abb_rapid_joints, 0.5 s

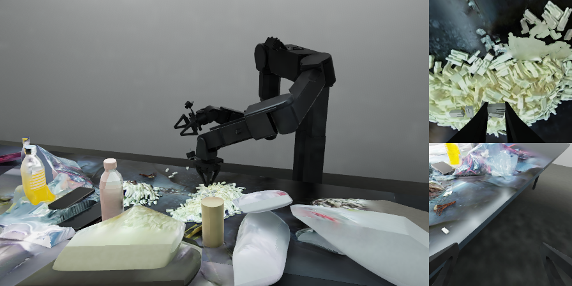R joints 3 6 -1 -112 -5 -1 43, 437 -236 126, 92 -2 -39, -1 -100 2, 99. L joints 73 -42 -100 78 71 -22 -65, 469 244 71, 0 0 -100, -90 -45 0, 20. Camera 1005 1739 811, -33 -88 -34, -94 35 0
T_ROB_R: MoveAbsJ [2.8,5.6,-1.1,-112.3,-4.6,-0.8,42.6], vmax, fine, tool0;
T_ROB_R: g_MoveTo 99.4;
T_ROB_L: MoveAbsJ [72.8,-42.2,-99.8,77.9,71.4,-22.2,-64.7], vmax, fine, tool0;
T_ROB_L: g_MoveTo 19.6;

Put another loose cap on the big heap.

T_ROB_R: MoveAbsJ [2.8,5.4,-0.9,-112.2,-4.3,-0.9,42.5], vmax, fine, tool0;
T_ROB_L: MoveAbsJ [72.5,-42.1,-99.6,77.9,71.2,-22.3,-64.9], vmax, fine, tool0;
T_ROB_L: g_MoveTo 40.0;
